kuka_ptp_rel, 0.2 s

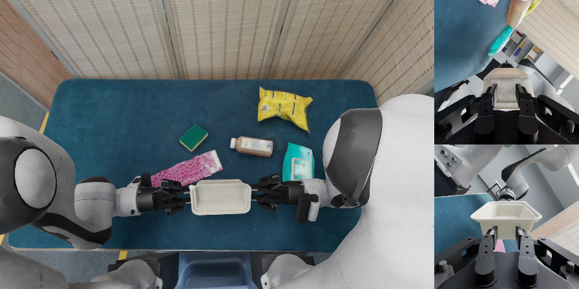R joints 5 24 -31 -158 69 80 81, 254 -133 135, 4 100 -3, 62 0 78, 30. L joints 0 18 11 -164 -83 90 9, 254 54 133, 7 -100 -5, 62 0 78, 30. Camera 125 -34 867, 38 0 -93, -4 -100 -1

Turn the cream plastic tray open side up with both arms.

R: PTP_REL {A1 1.26, A2 -1.90, A3 -0.95, A4 -2.21, A5 1.70, A6 3.23, A7 7.55}
L: PTP_REL {A1 -0.53, A2 -2.40, A3 0.20, A4 -2.53, A5 -2.54, A6 3.25, A7 -7.43}
L: GRIP(30.2)
